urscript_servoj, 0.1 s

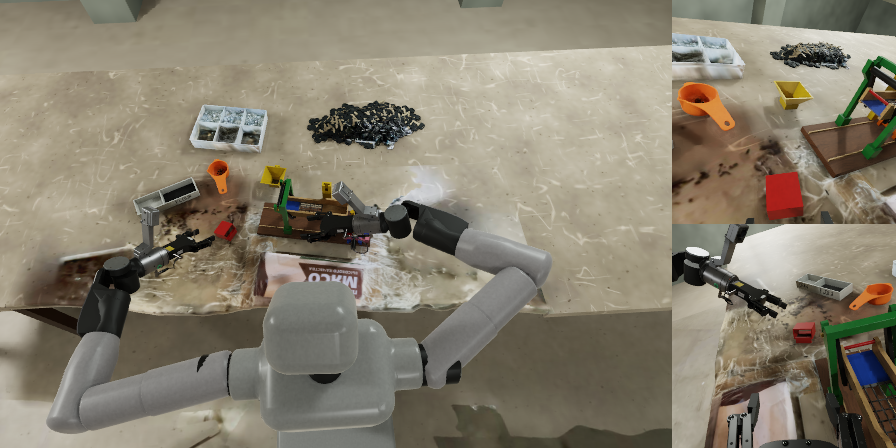R joints 107 53 -118 -110 100 6 24, 404 39 171, 15 93 -34, 94 -25 -25, 63. L joints -116 101 128 -99 -77 20 -38, 441 373 79, 65 -58 -49, -53 -81 25, 64. Camera -122 -22 1145, 48 -1 -88, -5 -100 -1
servoj([1.8631, 0.9332, -2.0649, -1.9208, 1.7391, 0.1100, 0.4149]) # right
rq_move(26) # right
servoj([-2.0223, 1.7614, 2.2407, -1.7307, -1.3479, 0.3555, -0.6682]) # left
rq_move(23) # left

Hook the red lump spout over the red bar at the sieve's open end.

rq_move(25) # right
servoj([-1.9919, 1.7380, 2.3059, -1.7349, -1.4580, 0.2820, -0.5896]) # left
rq_move(20) # left
